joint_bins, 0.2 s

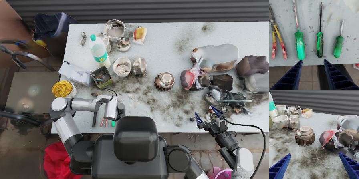R joints 75 -51 -52 -124 11 -42 -10, 242 -427 258, 90 34 -27, 36 -93 2, 103. L joints -71 53 -62 -133 81 95 -6, 220 105 89, -1 0 -100, 1 -100 0, 47. Camera 52 -25 1171, 33 1 -94, 0 -100 -1

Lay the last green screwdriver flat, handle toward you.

128 128 128 128 128 128 128 255 132 172 133 122 142 112 160 219
